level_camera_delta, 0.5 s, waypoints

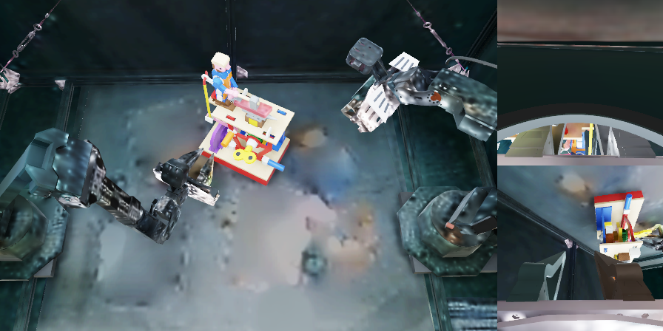R 210 730 508, -48 78 40, -61 2 -79, 37. L -91 903 485, 47 0 88, -88 2 47, 25. Camera 961, 1 89 45, 100 -1 0

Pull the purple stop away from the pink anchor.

R500500500500500500499 L518501533500500499499
